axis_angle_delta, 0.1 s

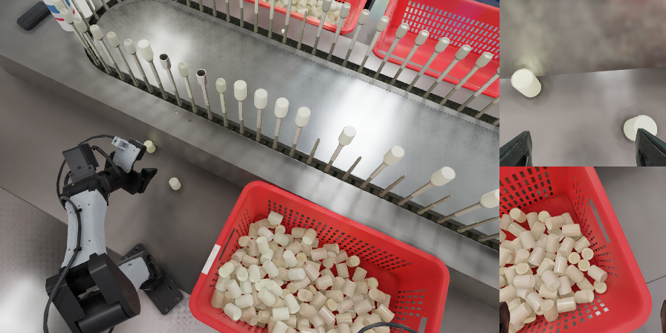R 274 -279 308, 50 1 -87, -1 -100 -2, 98. L 180 463 116, 69 19 -70, 27 -96 1, 69. Camera 157 14 937, 27 27 -92, 72 -69 0

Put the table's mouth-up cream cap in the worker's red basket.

left position: -0.6 1.9 -1.5; rotation: 0.19 -0.97 -0.12 5.2; gripper: 6.4
